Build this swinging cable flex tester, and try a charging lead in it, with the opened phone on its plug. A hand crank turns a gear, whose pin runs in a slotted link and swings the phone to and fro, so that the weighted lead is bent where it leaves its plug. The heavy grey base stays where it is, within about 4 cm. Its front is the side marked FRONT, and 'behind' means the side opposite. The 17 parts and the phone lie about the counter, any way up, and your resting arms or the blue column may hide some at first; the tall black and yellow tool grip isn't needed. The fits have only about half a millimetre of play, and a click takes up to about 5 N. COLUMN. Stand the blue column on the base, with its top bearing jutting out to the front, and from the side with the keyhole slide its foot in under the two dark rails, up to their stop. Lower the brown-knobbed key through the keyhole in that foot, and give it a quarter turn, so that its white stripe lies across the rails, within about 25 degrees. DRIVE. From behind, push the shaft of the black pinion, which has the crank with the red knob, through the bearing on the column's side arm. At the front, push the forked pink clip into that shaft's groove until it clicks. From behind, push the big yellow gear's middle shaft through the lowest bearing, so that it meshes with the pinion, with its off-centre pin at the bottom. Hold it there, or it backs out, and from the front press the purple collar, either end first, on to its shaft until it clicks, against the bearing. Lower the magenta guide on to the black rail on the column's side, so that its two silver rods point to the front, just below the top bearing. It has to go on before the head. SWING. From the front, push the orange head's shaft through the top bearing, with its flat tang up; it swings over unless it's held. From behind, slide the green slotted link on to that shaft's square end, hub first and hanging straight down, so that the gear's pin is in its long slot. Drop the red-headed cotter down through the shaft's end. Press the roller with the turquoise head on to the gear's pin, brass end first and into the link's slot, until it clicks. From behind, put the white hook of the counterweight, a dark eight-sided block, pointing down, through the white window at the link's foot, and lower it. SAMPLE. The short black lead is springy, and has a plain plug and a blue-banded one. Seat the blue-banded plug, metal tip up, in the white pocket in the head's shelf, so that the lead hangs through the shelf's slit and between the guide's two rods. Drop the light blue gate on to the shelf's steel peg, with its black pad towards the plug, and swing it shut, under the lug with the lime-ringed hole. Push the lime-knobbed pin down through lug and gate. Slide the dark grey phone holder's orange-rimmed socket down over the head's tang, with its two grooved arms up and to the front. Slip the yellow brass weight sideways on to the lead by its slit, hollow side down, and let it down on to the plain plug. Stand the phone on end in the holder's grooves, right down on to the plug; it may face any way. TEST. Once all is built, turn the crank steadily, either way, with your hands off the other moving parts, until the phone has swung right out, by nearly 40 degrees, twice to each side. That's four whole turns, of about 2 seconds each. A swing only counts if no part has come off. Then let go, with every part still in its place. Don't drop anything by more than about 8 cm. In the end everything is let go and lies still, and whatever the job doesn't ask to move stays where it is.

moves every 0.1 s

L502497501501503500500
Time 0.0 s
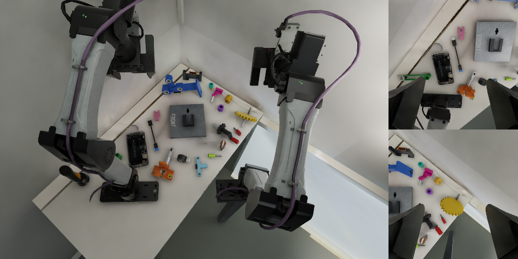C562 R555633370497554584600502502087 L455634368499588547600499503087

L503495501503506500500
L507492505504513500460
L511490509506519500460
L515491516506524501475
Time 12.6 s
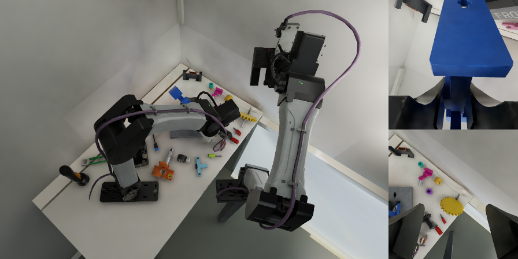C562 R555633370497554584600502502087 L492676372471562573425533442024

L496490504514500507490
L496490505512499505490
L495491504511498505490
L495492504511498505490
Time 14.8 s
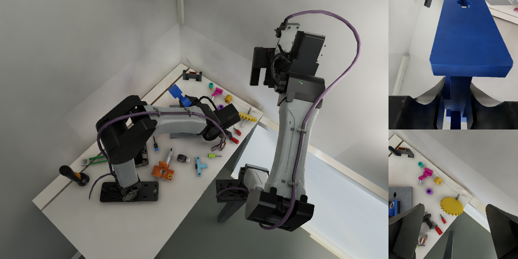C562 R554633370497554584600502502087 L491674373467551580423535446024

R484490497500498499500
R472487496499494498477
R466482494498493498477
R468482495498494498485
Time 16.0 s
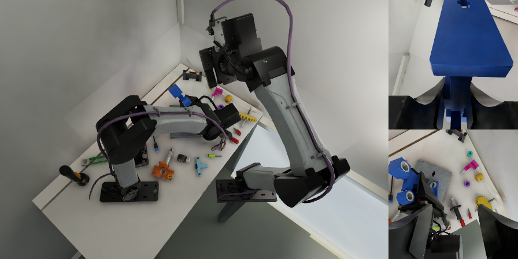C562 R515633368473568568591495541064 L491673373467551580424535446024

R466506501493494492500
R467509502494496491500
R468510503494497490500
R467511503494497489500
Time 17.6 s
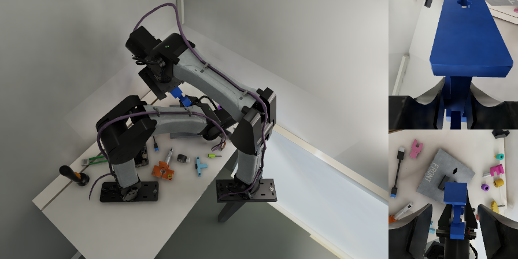C562 R481651370492585552578472557064 L491674373468551579424535446024

R502505501500503492500
R503507501499503492500
R503505501499503492500
R504502501500502494500
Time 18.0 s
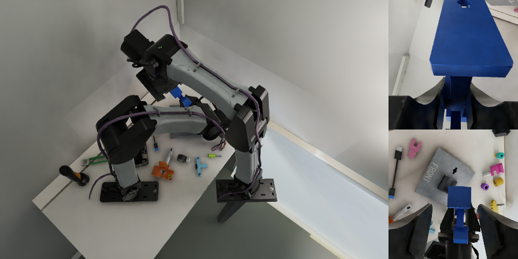C562 R479654371496585552577469556064 L491674373468551579424535446024

R505500500500502495500
R506499500500502496500
R506499500500502496500
R506499499500502496500
R506499500500502496500
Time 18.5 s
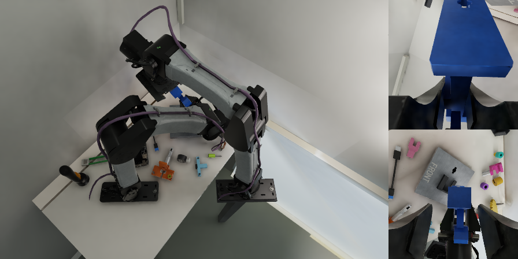C562 R480654371498585552577468556064 L491674373468551579424535446024

R505499500500501496500
R503500500
R502500499
hold
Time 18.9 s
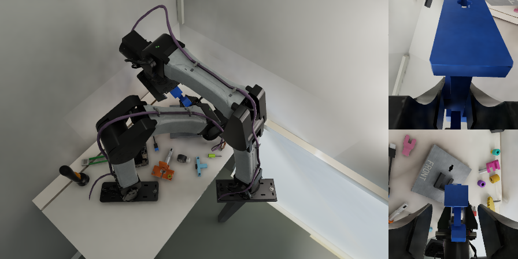C562 R481653371501585552576466555064 L491674373468551579424535446024

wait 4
R500502502
R501503504500501500500
R502507506
R502511508499502499500
R502514509
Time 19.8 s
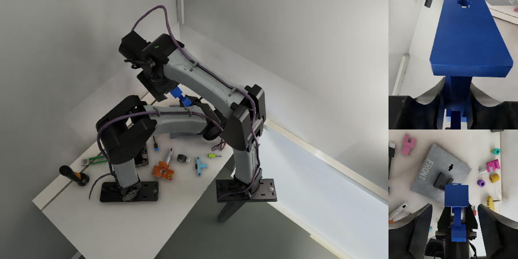C562 R481654371502586552576465555064 L491674373468551579424535446024

R502517510
R503516509
R503515508
R502513508
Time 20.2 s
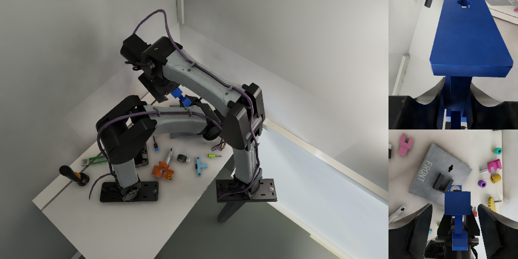C562 R481658372503586551576465554064 L491674373468551579424535446024

R502513508
R502510507
R503510506
R503508506
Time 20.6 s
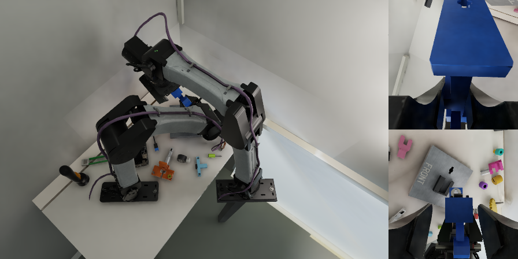C562 R481660373504586551577465554064 L491674373468551579424535446024

R503507505
R503505505
R502503504
R503503504
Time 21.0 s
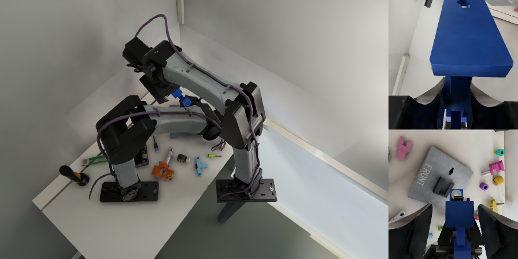C562 R481661374504586551577465553064 L491674373468551579424535446024

R503502503
R503502503
R503501502500498501460
R501498501500499502460
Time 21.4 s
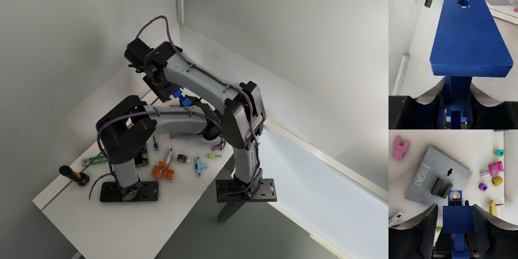C562 R483663375505586551576464554041 L491674373468552579424535446024

R499496500500499502472
R497496498500499503487
R497496498500499503487
R497496498500499503487
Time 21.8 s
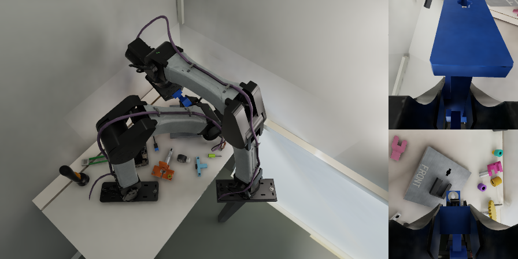C562 R483663375505586551576464554034 L491674373468552579424535446024

R498496498
R498496499
R498497499
R499498499
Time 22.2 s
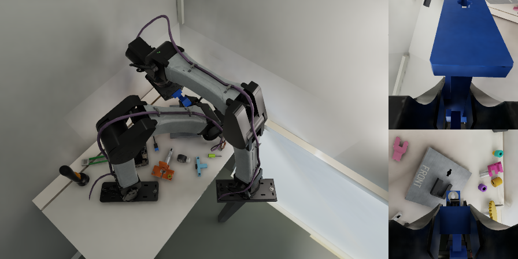C562 R483663375504586551577465554034 L490673373467551579423534446024

R499498499
R499498499
R499498499
R499499499
R499499499
R499499499
R499499499
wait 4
L501501500500500499514
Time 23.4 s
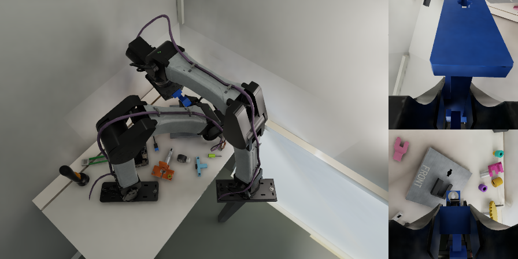C562 R483662375503586551577465554034 L490673373467551579423534446025

L501501500500500498512
L501501500499500499510
R503501503502502498490
R503503503501503498490
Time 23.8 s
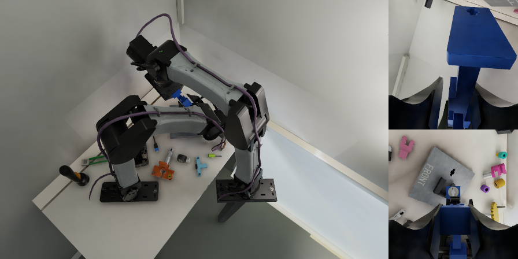C562 R482661374500587550576468556034 L491674373468552579424536446036

R503502503501503498490 L498499499
R503502503501503498490 L498499499
R503502503501502498490 L498499500
R502502503501502498490 L500498497
R502502503501502498490 L501497494
R501503502 L504494485
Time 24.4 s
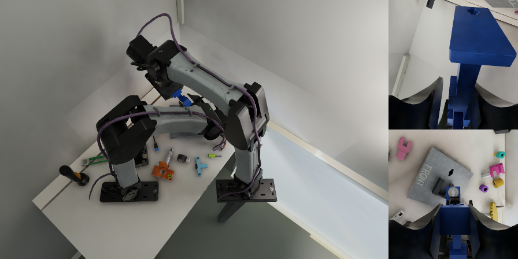C562 R482661374501586551577467555034 L492673373469552579425537446036

R501503501 L506493477
R500503501 L503493474501499503500
R499504500 L497496475502498505500
R497504500 L487499482503497507500
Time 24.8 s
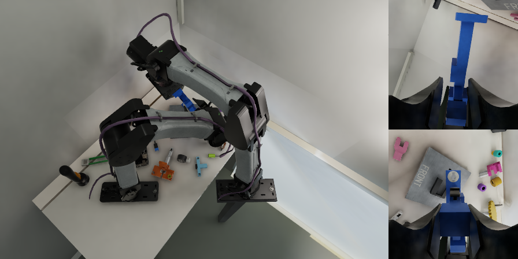C562 R483661375503586552577465554034 L496671366472553580425540447036

R497504500 L480500489505496508500
R498503500 L475500494506496508500
R498501500 L474501494507497509500
L472500493506498508500
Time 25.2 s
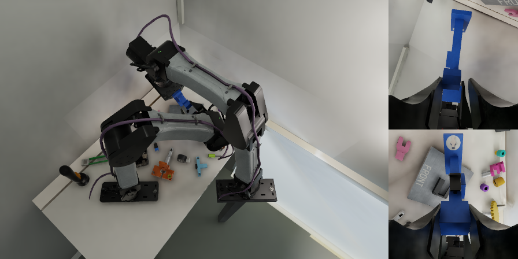C562 R482662374502587550577467554034 L493671364468549581426541446036

L472498492506498506500
R503497502 L471497492506497503500
R507497503502500497490 L472496493506497501500
R511497504502501495490 L471496493505497500500
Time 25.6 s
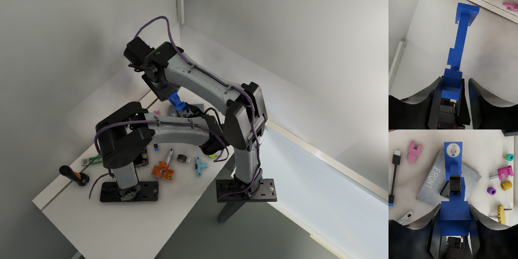C562 R478663373497587549578472556034 L490671362468545583427544448037

R512497504502501494490 L469498493504497500500
R515497504502501493490 L468498492503497499500
R516498504502501493490 L466500492502497500500
R518498505502500492490 L461501491501497497500
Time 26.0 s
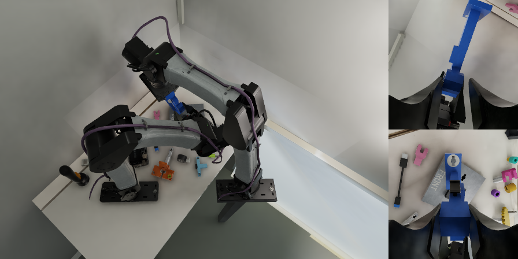C562 R476662373493587549579475556034 L488669361474544586431553451037

R521499505502500490490 L455501491501497496500
R525493509503503491490 L451500489499497492500
R531488513504506491490 L448501488498497489500
R540482521507510494490 L447504488496497488500
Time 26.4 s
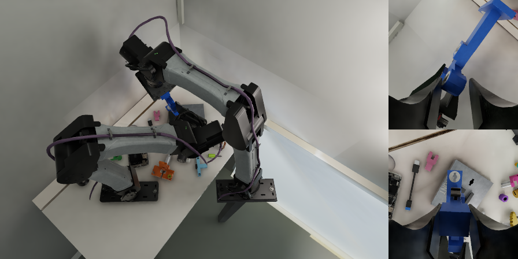C562 R472661372487586549582481555035 L483664359487545588444570456038

R548477528510514496490 L445508489494497489500
R555478534513517499490 L446511490492497490500
R539479526514516509490 L461509491492500486500
R510485512516511519490 L475504492492502482500
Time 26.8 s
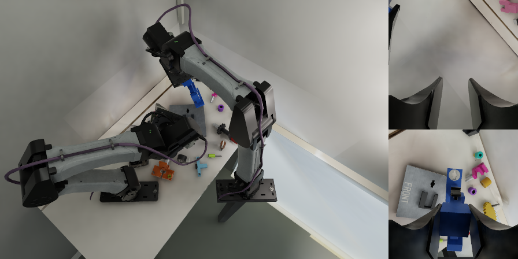C562 R493658385507581559588467535035 L468662355494549587461579453036

R493490510517509525490 L479505493491504482500
R487498514519510528490 L481507493490504482500
R486502517521512529490 L484508493489505482500
R482505515522512530490 L488509492488506482500
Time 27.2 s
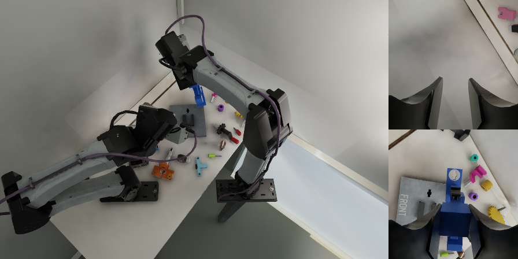C562 R498663386506574567594473522035 L461659354507552585483584449036

R476504514524511531490 L491508492488507482500
R472501513524510530490 L494505492488507481500
R471499511523508528490 L498501493489507480500
R470492510519505525490 L501497494490508479500
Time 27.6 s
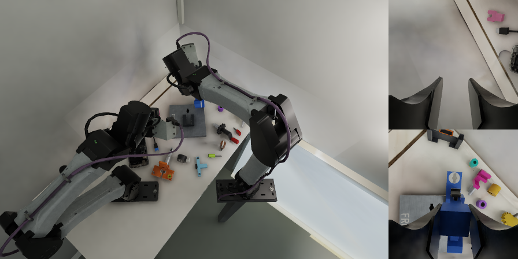C562 R500669388508563577598480506035 L454660352516558580502581442036

R470492505514501523490 L504494494491508479500
R468493502509498521490 L506494493491509480500
R468493499507496519490 L509493493491510480500
R468494498505495518490 L509492493490509479500
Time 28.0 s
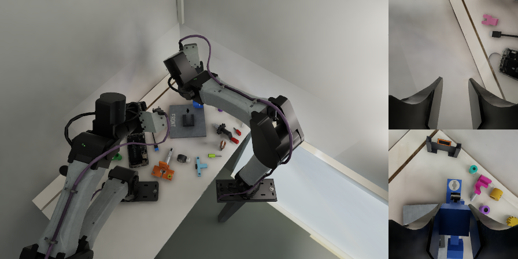C562 R500669390508558581599484501035 L450657351524560577520574436036

R469494497504494518490 L510492494489508478500
R471494497504495517490 L511493495488508479500
R471494497504494517490 L513495495489508481500
R473494498503494515490 L513495495490508483500
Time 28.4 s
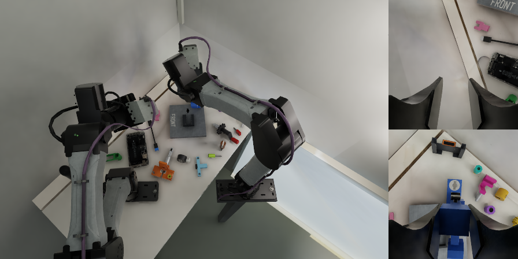C562 R497669389505557582599489501034 L448655351533563571535562429036

R477494500502495513490 L512495495491506484500
R484495501502496509490 L508494496491503485500
R490495502502497506490 L507494496491501486500
R496496501501498503490 L507496496493502488500
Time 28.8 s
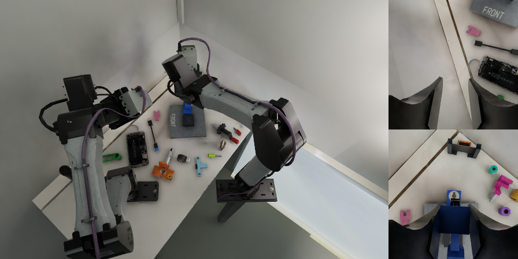C562 R493668388496556582600499505034 L447653351539564566544550425036

R499496501 L508498495496503491500
R501497501 L509500495498503494500
R502498501 L509499496500504495500
R502499501 L508498498501504496500
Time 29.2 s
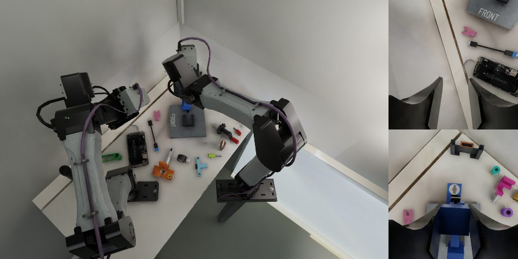C562 R492668388495556583600500506034 L448653350541565564546546424036

R501499501 L507498499501504496500
L506498499501503497500
L504498500
L502499500
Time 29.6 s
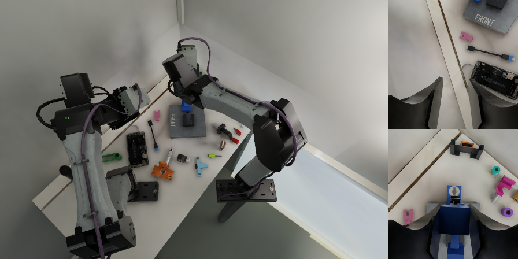C562 R492668388495556583600500506034 L449653350545563563545545423036

hold
hold
hold
hold
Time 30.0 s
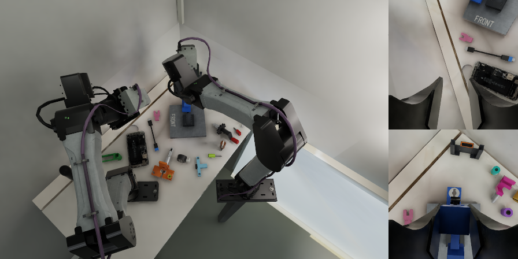C562 R492668388495556583600500506034 L450652350545563563545545423036

L496498501494496498500
L493495501489492495500
L492495502486489494500
L493499500484487494500
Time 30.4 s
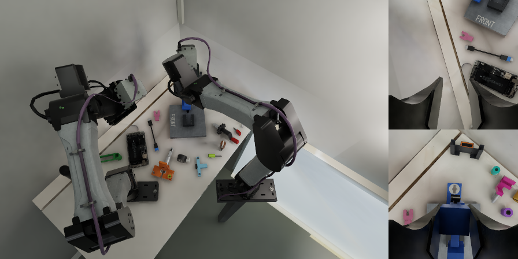C562 R492668388495556583600500506034 L448649351545565561550538422036

L494502497485488496500
L493502497487488499500
L493504497489489501500
L494505497490490502500
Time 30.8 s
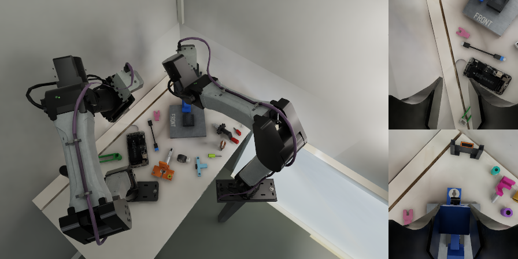C562 R492668388495556583600500506034 L447649352542569559558529424036

L495505497491491502500
L495504498492491502500
L495504499493491503500
L495504499493491503500
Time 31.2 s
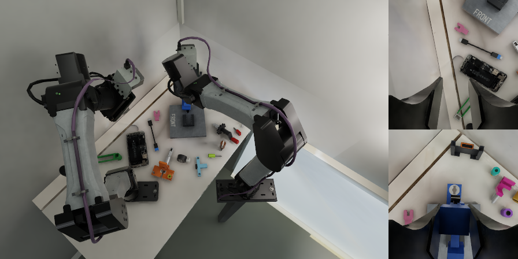C562 R492667389495556583600500506034 L446649351539573557562525426036

L494504499494491503500
L493503500494491504500
L494503500494492504500
L494503500495492504500
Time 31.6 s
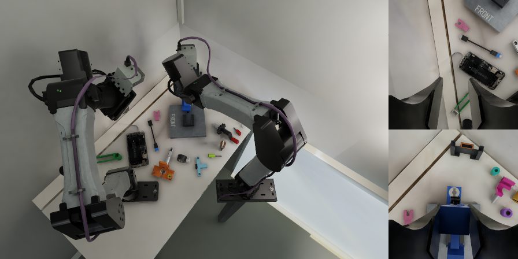C562 R492667389495556583600500506034 L446649352535575556565523428036

L494503500495491504500
L494503500495491505500
L494503501495491505500
L494502501495491505500
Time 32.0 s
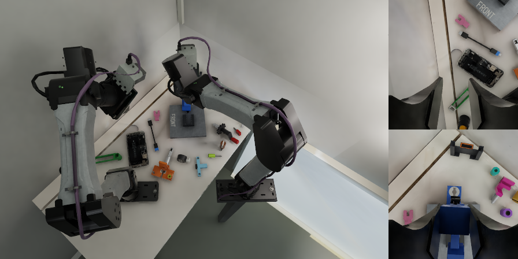C562 R492667389495556583600500506034 L446649352531578554568522430036

L493503501496491505500
L493503501496491506500
L493502501496491506500
L493502502497491506500
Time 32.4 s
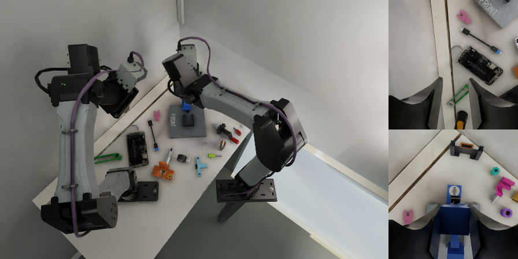C562 R492667389495556583600500506034 L445649352526580553571522433036

L493502502497491506500
L493502502497491506500
L493502503497491506500
L493501503497490507500
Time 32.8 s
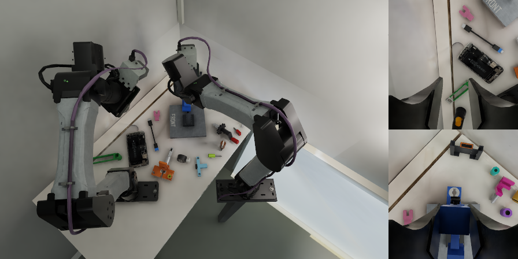C562 R492667389495556583600500506034 L445650352521583552573522435036

L493502502498490507500
L493501502498491507500
L492501502498490507500
L492501503498491508500
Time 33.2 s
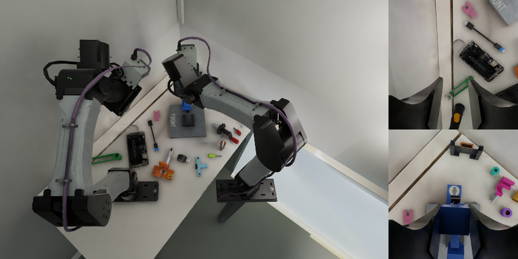C562 R492667389495556583600500506034 L445650353516584551575523438036

L492501502499491508500
L492501502499491508500
L492501502499491507500
L492501502499492506500
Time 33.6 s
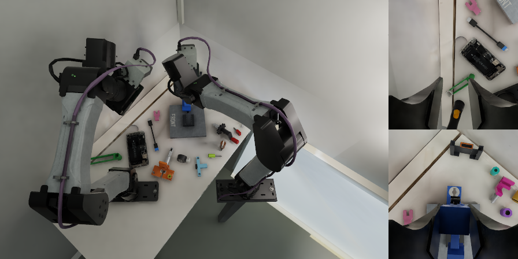C562 R492667389495556583600500506034 L445650353511586550576525440036

L492500502500493505500
L493500501500495505500
L494499501500496504500
L495499501500496504500
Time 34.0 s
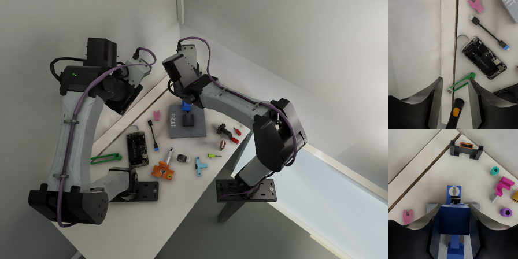C562 R492667389495556583600500506034 L444650353508586550577526442036

L496500501500496503500
L497501500500497502500
L498501500
hold
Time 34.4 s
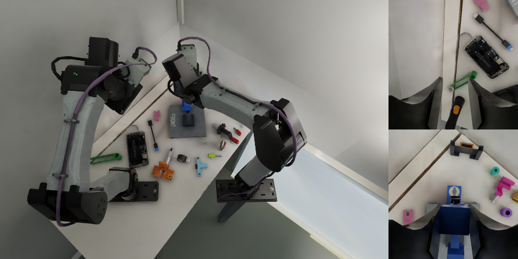C562 R492667389495556583600500506034 L443650353504586550578528445036

hold
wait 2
R502501501499500499490
R503502502498499499490
R503505503495497499490
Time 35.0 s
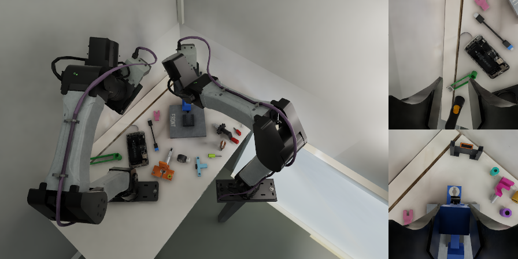C562 R492667389495556583600500506034 L443650353504586550579528445036

R503508503493496499490
R502511501492495499490
R499514496492495499490
R496514492493495500490
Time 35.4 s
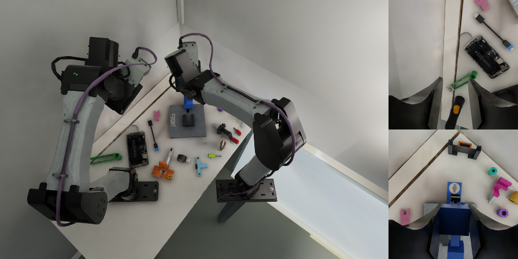C562 R493667389495559580600499507034 L443650353504586550579528445036

R495512491495496500490
R496510493496496500490
R496509494496497500490
R497509495496497500490
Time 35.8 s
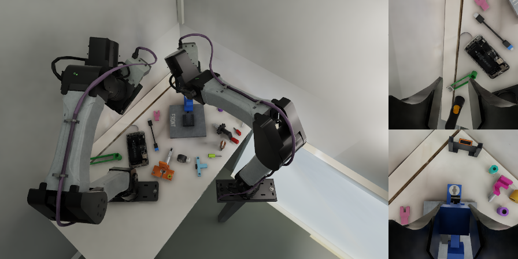C562 R493668389494560580600499508034 L443650353504586550579528445036

R497509495497497501490
R497508496497497501490
R497508496497497501490
R497507496497498500490
